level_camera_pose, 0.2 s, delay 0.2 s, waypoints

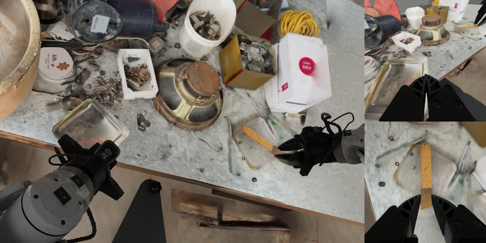R 611 666 253, -30 94 15, 47 0 89, 23. L 126 639 193, 46 65 61, 77 4 -63, 2. Camera 692, 38 84 38, 91 -41 0
R653666313470594515547500589023 L532660298546565561577504437002

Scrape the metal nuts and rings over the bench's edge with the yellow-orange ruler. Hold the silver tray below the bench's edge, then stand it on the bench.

R651666314471594516549500587000 L532659297549564559574505433000
